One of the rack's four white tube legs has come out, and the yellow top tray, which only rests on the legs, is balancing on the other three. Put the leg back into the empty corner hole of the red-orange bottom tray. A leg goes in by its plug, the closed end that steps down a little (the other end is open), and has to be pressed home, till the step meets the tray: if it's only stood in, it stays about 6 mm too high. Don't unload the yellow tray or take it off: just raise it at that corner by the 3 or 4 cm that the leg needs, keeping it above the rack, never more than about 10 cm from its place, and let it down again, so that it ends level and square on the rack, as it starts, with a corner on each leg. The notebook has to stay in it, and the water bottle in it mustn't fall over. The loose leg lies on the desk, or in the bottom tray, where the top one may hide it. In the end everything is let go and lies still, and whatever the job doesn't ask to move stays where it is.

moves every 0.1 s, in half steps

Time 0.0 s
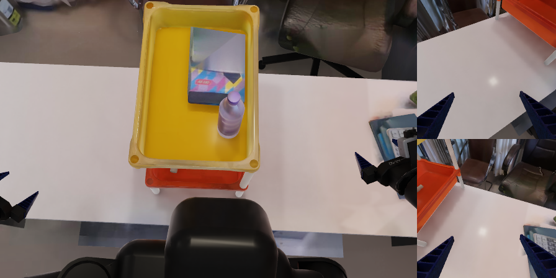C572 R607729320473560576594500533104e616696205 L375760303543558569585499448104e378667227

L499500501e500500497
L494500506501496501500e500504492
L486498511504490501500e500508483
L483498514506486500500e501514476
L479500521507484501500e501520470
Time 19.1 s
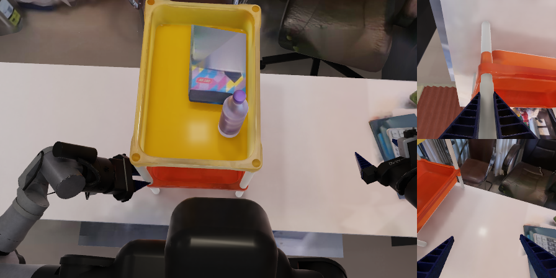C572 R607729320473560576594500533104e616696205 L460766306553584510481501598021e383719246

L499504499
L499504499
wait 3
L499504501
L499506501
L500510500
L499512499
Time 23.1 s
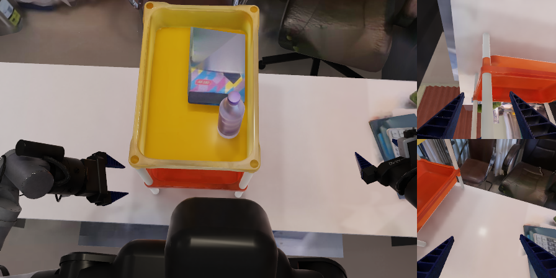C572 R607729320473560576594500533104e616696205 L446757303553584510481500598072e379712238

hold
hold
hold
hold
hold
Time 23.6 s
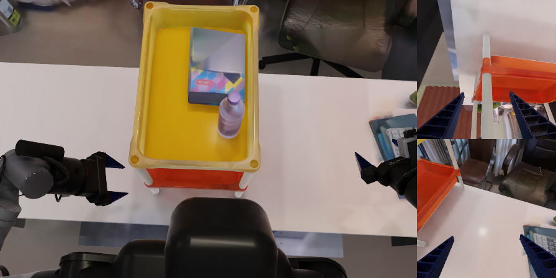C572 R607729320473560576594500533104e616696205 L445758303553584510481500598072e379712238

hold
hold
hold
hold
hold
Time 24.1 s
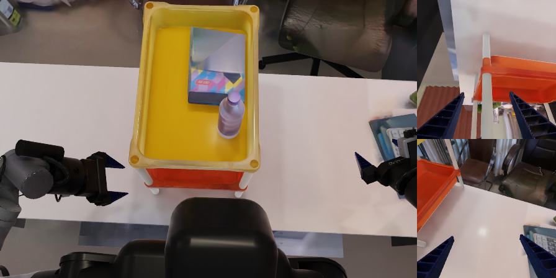C572 R607729320473560576594500533104e616696205 L445758303553584510481500598072e379712238

done
